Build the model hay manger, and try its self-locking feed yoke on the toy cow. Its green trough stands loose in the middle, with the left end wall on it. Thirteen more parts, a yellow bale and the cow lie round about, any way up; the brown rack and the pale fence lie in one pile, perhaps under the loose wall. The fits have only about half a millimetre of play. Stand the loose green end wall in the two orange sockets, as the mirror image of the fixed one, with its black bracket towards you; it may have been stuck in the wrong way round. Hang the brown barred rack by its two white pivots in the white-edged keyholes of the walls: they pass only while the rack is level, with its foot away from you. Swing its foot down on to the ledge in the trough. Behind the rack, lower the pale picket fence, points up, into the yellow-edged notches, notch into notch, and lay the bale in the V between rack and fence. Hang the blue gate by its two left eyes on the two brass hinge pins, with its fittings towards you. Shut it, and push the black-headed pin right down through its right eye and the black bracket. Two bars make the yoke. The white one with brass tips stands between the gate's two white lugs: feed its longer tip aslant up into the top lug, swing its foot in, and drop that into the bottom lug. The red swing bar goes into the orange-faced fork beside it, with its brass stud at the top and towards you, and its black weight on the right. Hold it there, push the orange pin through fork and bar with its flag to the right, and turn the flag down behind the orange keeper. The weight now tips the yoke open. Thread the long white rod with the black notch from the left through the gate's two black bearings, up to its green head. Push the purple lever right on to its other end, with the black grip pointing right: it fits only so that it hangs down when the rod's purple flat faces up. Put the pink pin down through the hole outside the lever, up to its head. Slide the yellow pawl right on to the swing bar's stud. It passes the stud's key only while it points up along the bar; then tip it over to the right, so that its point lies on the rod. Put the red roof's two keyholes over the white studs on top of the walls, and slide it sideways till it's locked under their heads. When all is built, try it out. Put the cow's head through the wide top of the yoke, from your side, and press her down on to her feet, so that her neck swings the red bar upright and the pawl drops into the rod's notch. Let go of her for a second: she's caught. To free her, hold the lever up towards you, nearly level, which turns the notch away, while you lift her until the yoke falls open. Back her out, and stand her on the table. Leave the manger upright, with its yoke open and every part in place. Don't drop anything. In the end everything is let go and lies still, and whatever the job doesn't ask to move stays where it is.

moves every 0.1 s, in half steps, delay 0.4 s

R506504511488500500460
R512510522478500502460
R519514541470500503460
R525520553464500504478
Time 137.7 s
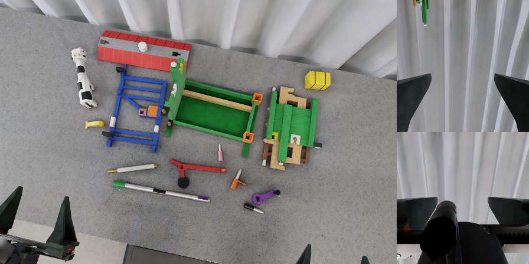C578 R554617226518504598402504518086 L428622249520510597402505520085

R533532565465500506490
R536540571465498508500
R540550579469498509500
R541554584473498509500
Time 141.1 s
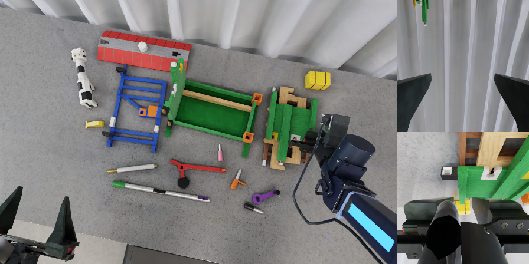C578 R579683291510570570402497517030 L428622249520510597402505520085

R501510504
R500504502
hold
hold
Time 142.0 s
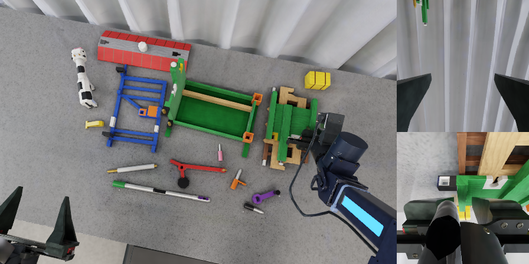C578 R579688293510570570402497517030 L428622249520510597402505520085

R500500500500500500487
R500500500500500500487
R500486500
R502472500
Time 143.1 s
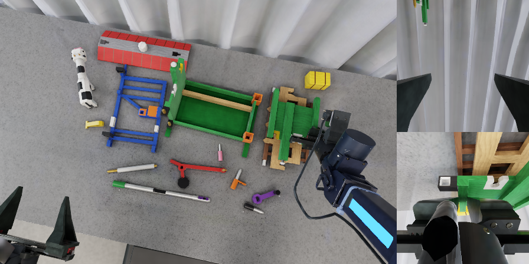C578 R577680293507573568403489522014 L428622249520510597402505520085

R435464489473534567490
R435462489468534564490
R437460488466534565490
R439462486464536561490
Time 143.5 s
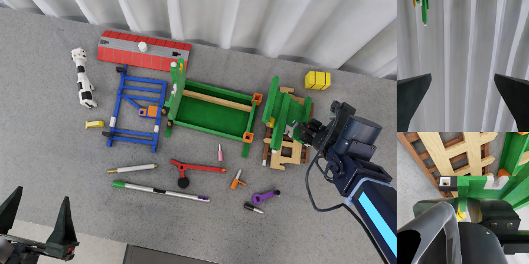C578 R567675292487581558420457542014 L428622249520510597402505520085

R436466482459538560490
R436470482455538556490
R436468482454538554490
R440468484452538553490
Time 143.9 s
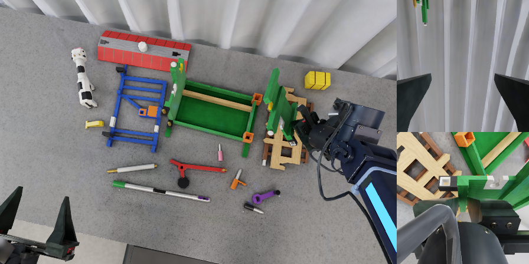C578 R556669291468582547453443567014 L428622249520510597402505520085

R442466483448538551490
R444466483447536547490
R446464483448534543490
R455470483455528536490
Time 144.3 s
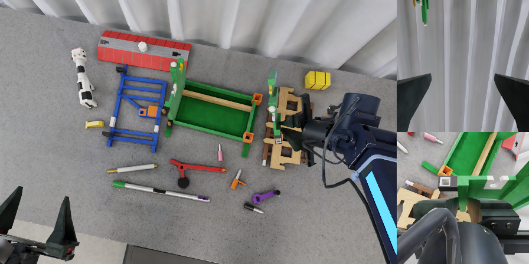C578 R545664289451581534489456589014 L428622249520510597402505520085

R463476484461524531490
R476500488471516521490
R485520492482510515490
R491516493491504508490
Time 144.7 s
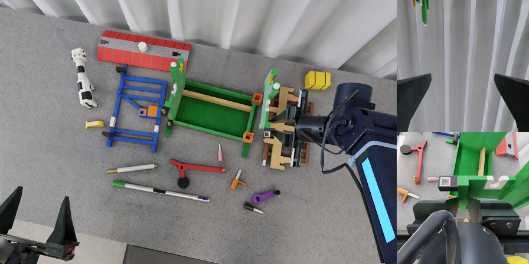C578 R536658287438575522517485597014 L428622249520510597402505520085

R493500497497502507490
R496490499
R496490499
R496490499
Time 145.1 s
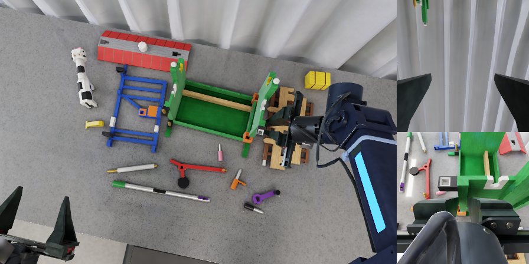C578 R534661285434573517525500597014 L428622249520510597402505520085

R494488499
R496490499
R498494498
R500496498
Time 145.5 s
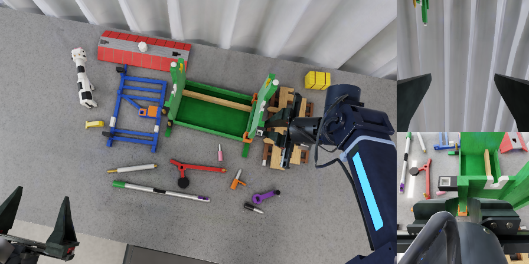C578 R533661286433572518526500597014 L428622249520510597402505520085

R500496500
hold
hold
hold
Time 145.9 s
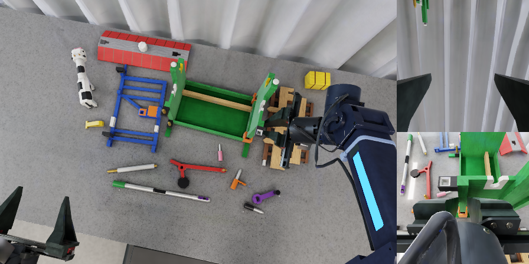C578 R533661286432571518526500597014 L428622249520510597402505520085

R502506500
R504516499
R502522500
R500528500
R500532500
R500534500
R500524498
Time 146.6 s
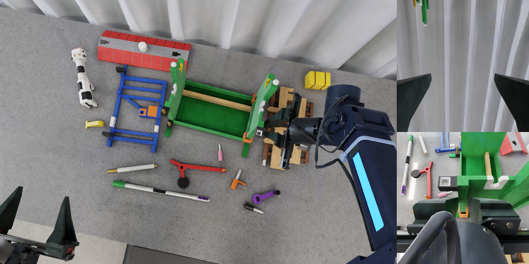C578 R533661285432571518526500597014 L428622249520510597402505520085

R500522498
R500522498
R500526498
R500526498
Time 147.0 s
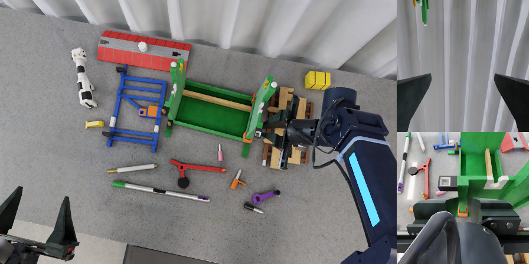C578 R533665286432571518526500597014 L428622249520510597402505520085

R500526500
R500524498
R500518498
R500512498
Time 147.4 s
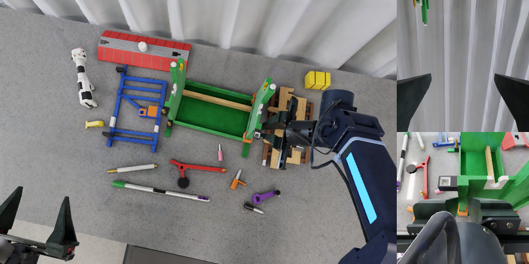C578 R533668286432571518526500597014 L428622249520510597402505520085

R500510498
R500510498
R500510498
R500508498
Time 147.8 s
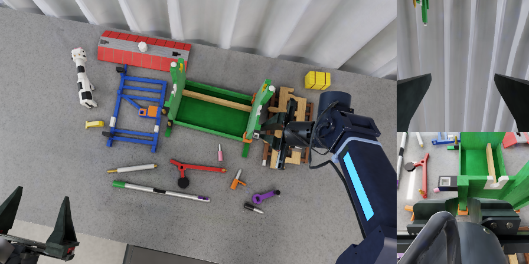C578 R533669286432571518526500597014 L428622249520510597402505520085

hold
hold
R500502500500500500517
R500502498500500500517
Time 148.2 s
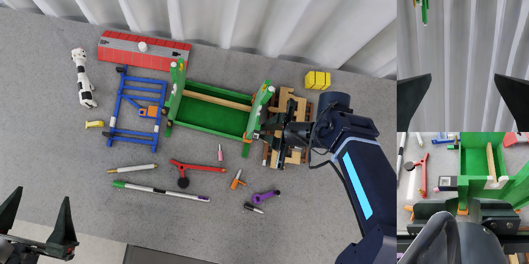C578 R533670286432571518526500597014 L428622249520510597402505520085

R500502500500500498513
R502502500
R504502499
R504502499
hold
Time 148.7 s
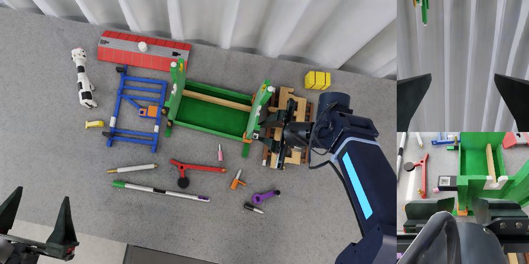C578 R533670286431570519526499597029 L428622249520510597402505520085

hold
hold
hold
R513488496
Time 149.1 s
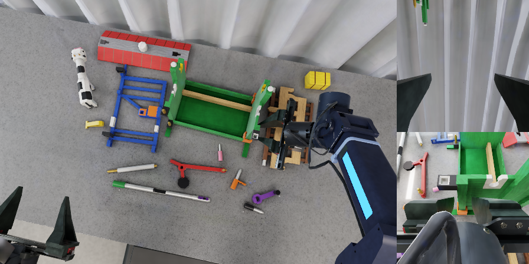C578 R533671286432571518526499597029 L428622249520510597402505520085

R527476491
R534476494507494495500
R536482498516488487500
R535500502530474475500
R536512508541464465500
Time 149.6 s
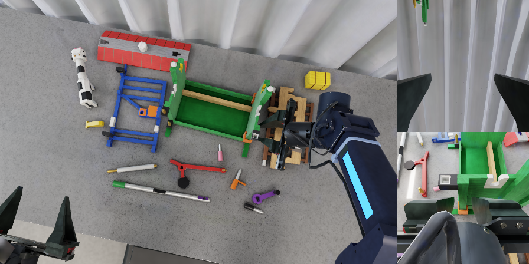C578 R535670285432571517525501597029 L428622249520510597402505520085

R545522517551452453500
R553524524558446446500
R559526527557440440500
R560526530556438438500
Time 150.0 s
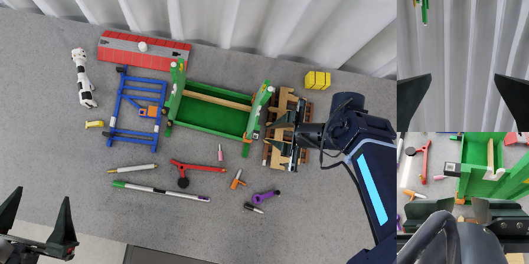C578 R541669284439577519511484598029 L428622249520510597402505520085

R562524530552438434500
R562522532547438431500
R563522534543436428500
R563520536538436427500
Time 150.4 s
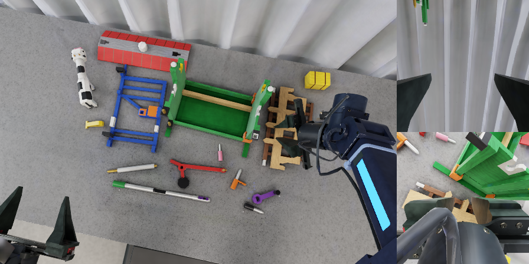C578 R552677288462588529461456581029 L428622249520510597402505520085

R560516532533440430500
R554512531529444432500
R545504527522454439500
R539498524518462448500
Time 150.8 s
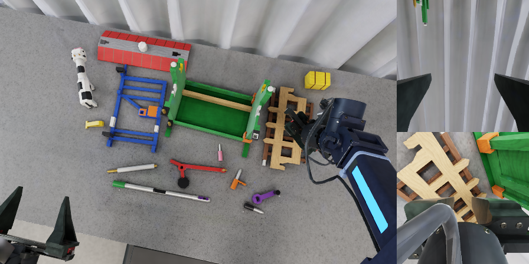C578 R563683291487591539419467548029 L428622249520510597402505520085

R523494518511476470500
R511492514508488487500
R502492512505496495500
R502494510
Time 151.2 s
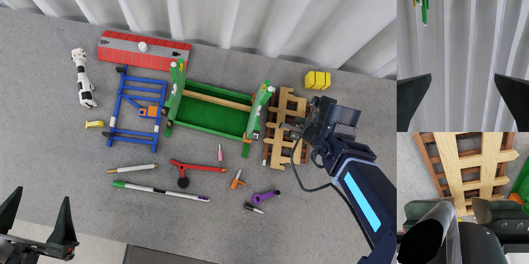C578 R571685294505588547402494521029 L428622249520510597402505520085

R501494508
R499494508
R499494506
R499496504
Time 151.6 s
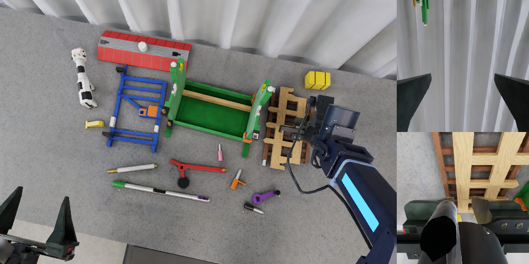C578 R572685294507587548402498518029 L428622249520510597402505520085

hold
hold
hold
hold
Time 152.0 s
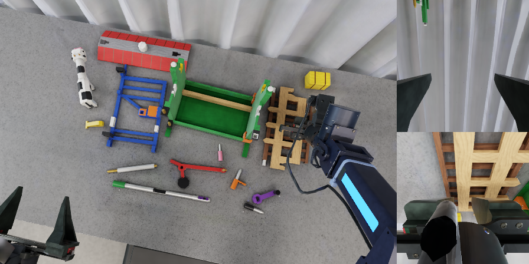C578 R572684295507586550402498517029 L428622249520510597402505520085

R501508504502500502510
R499516508502500502510
R499524508500500502506
R501530504
R501530504
R501530506
R501524504
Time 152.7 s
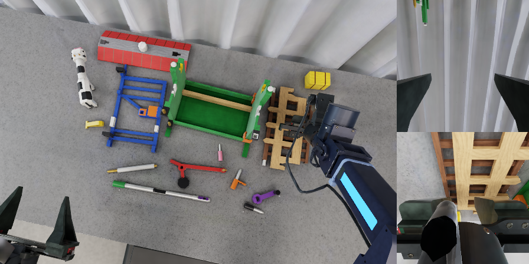C578 R572686297507586551401498517039 L428622249520510597402505520085

R500518502
R500510500
R500508500
R500506498
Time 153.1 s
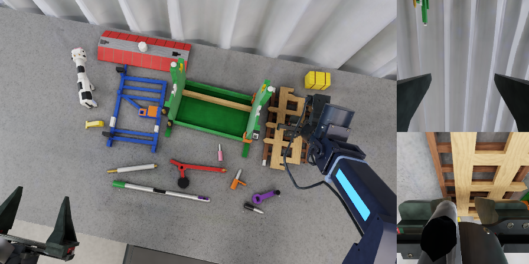C578 R572691298507586551401497517039 L428622249520510597402505520085

R500508498
R500508498
R500508498
R500504498
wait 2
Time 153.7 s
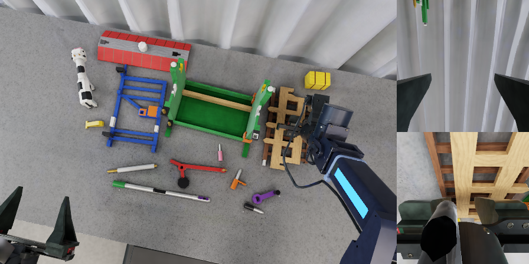C578 R572691298507586551401497517039 L428622249520510597402505520085

R500502498500500500460
R500502498500500500460
R500502500500500500476
R500500500500500500477
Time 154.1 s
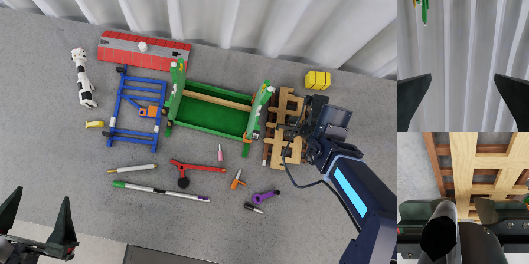C578 R572691298506586551402497517039 L428622249520510597402505520085

R500500500500500500477
R500500500500500500477
R500488500
R500476500
R502460500
R507444503
R532438499
R554442493
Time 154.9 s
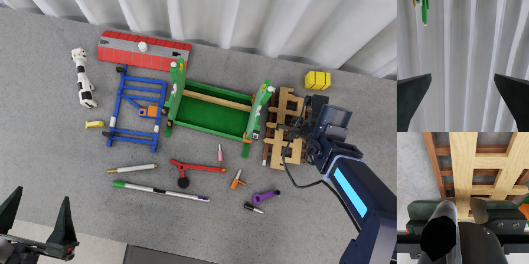C578 R572691297506587550402497517024 L428622249520510597402505520085

R586454483499500496490
R600462479
R605480476
R605492476
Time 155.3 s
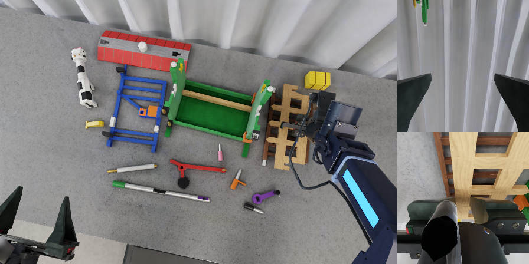C578 R576682297506586550402496517024 L428622249520510597402505520085

R599516475502496498490
R589534473500494498490
R568544480500494498490
R553544487
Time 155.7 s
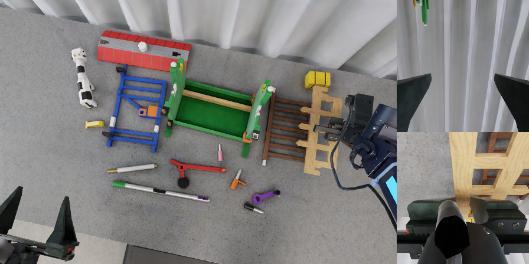C578 R599679292508586550402498519024 L428622249520510597402505520085

R526544496
R507540505
R498526511
R499514508
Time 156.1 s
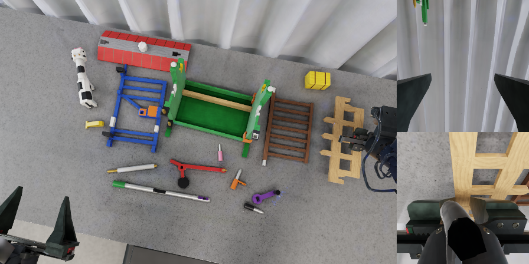C578 R612689287508587549402499519024 L428622249520510597402505520085

R499502508
R499500504
hold
hold
